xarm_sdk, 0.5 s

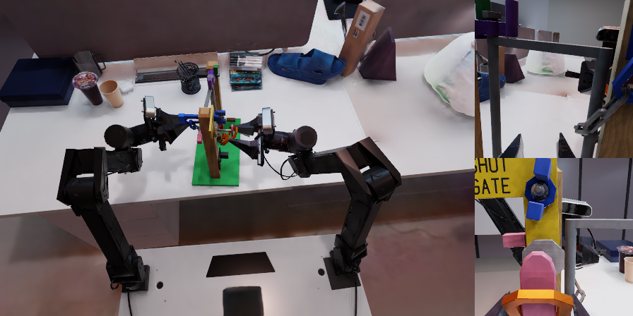R 309 -6 245, 10 96 24, 99 -10 0, 39. L 381 129 232, 19 -97 14, -98 -18 13, 22. Camera -145 8 863, 52 -3 -85, -8 -100 -2
right.set_servo_cartesian([309.0, -5.5, 245.4, -0.4, -75.8, -95.4])
right.set_gripper_position(375)
left.set_servo_cartesian([381.0, 129.0, 232.2, 44.0, -79.0, 56.7])
left.set_gripper_position(213)

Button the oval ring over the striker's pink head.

right.set_servo_cartesian([309.0, -4.3, 269.6, -2.3, -82.1, -93.7])
right.set_gripper_position(0)
left.set_servo_cartesian([380.8, 129.0, 232.2, 43.7, -79.0, 57.0])
left.set_gripper_position(214)
